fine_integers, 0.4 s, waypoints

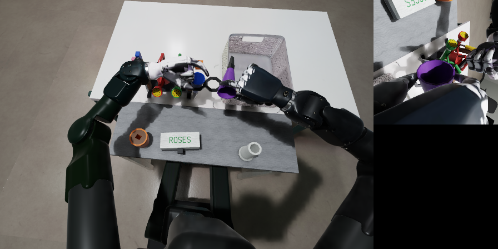R 470 -28 282, 25 64 -72, 15 71 68, 55, tips -15 71 175, -16 143 183, -23 96 122, -42 99 120, -60 102 115. L 455 65 329, -66 -74 11, 75 -65 15, 51, tips -4 89 170, -7 156 180, 4 105 117, 24 109 118, 42 111 116. Camera 171 60 717, 36 6 -93, 13 -99 -1
47044,-2782,28161,3529,27400,10715,5500,-1500,7137,17512,-1649,14332,18340,-2321,9592,12185,-4244,9930,11970,-6042,10169,11503,45532,6457,32946,16277,5835,-16903,5093,-411,8905,17022,-657,15553,18012,436,10462,11653,2402,10901,11756,4196,11125,11613

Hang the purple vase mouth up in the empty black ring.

50697,-1726,29615,8006,29818,12786,661,-1501,7136,17512,-1649,14325,18340,-2321,9592,12185,-4244,9931,11968,-6042,10169,11503,45413,6442,32633,16333,5911,-16933,5780,-411,8915,17021,-655,15525,18012,436,10462,11653,2402,10901,11756,4196,11125,11613
